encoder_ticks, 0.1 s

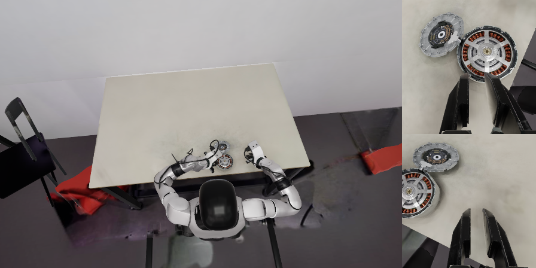R joints -10 -68 6 -18 65 49 7, 305 -208 69, 65 32 -69, 44 -90 -1, 16. L joints -56 35 -49 -14 -74 64 16, 285 -34 63, 35 -55 -75, -86 -50 -3, 18. Camera -123 45 1114, 48 0 -88, -5 -100 -2
1937,1277,2116,1847,2787,2609,2123,16,1409,2441,1491,1888,1206,2773,2227,18

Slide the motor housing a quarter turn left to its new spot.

1921,1299,2117,1819,2823,2648,2055,16,1449,2530,1546,1808,1159,2777,2228,18
